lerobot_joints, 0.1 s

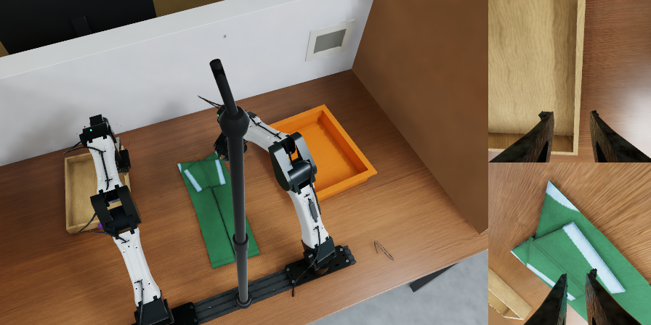R joints 13 125 98 -47 -16 61, 462 -92 73, 21 33 -92, -68 -63 -38, 13. L joints 1 144 143 -83 -1 5, 504 259 100, 9 2 -100, -6 -100 -2, 34. Camera -263 95 1187, 51 -19 -84, -35 -94 0
{"right_j1.pos": 13.2, "right_j2.pos": 124.7, "right_j3.pos": 98.2, "right_j4.pos": -46.6, "right_j5.pos": -16.1, "right_j6.pos": 61.2, "right_grip.pos": 13, "left_j1.pos": 0.6, "left_j2.pos": 143.7, "left_j3.pos": 142.9, "left_j4.pos": -83.3, "left_j5.pos": -0.7, "left_j6.pos": 4.9, "left_grip.pos": 34}

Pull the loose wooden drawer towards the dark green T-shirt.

{"right_j1.pos": 15.1, "right_j2.pos": 127.8, "right_j3.pos": 107.0, "right_j4.pos": -47.9, "right_j5.pos": -11.4, "right_j6.pos": 75.5, "right_grip.pos": 19, "left_j1.pos": 0.4, "left_j2.pos": 143.4, "left_j3.pos": 142.4, "left_j4.pos": -83.4, "left_j5.pos": 0.3, "left_j6.pos": 5.9, "left_grip.pos": 35}
